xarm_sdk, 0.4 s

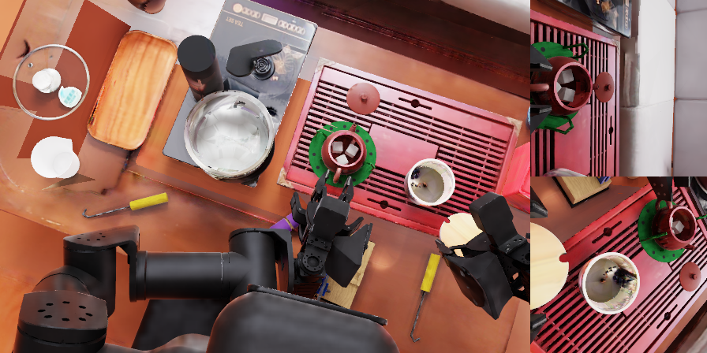R 302 -288 159, 35 35 -87, 71 -71 0, 85. L 348 -58 126, 87 -12 -48, -15 -99 -1, 34. Camera 156 37 1252, 15 3 -99, 21 -98 0
right.set_servo_cartesian([302.4, -287.8, 158.6, 179.8, -29.9, 44.9])
right.set_gripper_position(692)
left.set_servo_cartesian([348.3, -58.0, 125.9, -178.5, -61.1, -9.9])
left.set_gripper_position(277)

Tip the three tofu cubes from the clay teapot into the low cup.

right.set_servo_cartesian([302.5, -287.9, 158.6, 179.7, -29.9, 44.9])
right.set_gripper_position(588)
left.set_servo_cartesian([332.8, -56.8, 117.0, -179.2, -62.3, -7.8])
left.set_gripper_position(283)
